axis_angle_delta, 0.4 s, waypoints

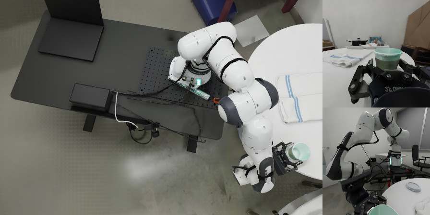R 556 -314 54, 83 56 3, 56 -83 -1, 89. Camera -63 -626 1391, -6 29 -96, 98 20 -1

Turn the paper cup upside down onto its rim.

position: 0.6 0.1 -0.8; rotation: -0.77 0.55 -0.32 1.7
